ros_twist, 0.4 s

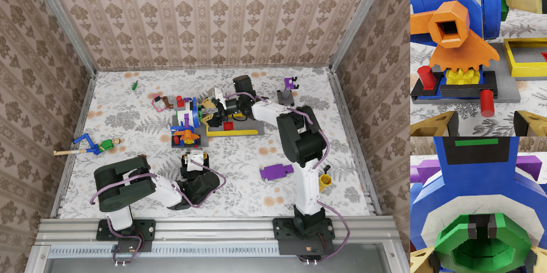R 407 30 124, -3 96 -29, 100 3 -3, 62. L 254 63 72, 97 3 -25, 3 -100 -1, 42. Camera -158 1 948, 49 3 -87, 0 -100 -3

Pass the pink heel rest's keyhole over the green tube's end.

right_twist: {linear: {x: -0.001, y: 0.001, z: -0.005}, angular: {x: 0.06, y: 0.00, z: -0.01}}
right_gripper: {position: 0.021}
left_twist: {linear: {x: 0.000, y: 0.000, z: 0.000}, angular: {x: 0.00, y: 0.00, z: 0.00}}
left_gripper: {position: 0.042}
